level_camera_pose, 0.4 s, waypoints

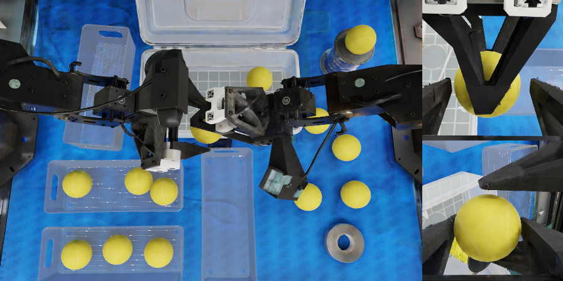R -3 498 127, -77 64 -1, -64 -77 2, 52. L -10 496 124, 76 65 -3, 0 -5 -100, 62. Camera 678, 0 98 20, 100 0 0
R499624282423564499436423502052 L498624281576565497500495400062

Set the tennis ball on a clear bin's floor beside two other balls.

R499624281423564499436423503047 L498624281576564497500496400061
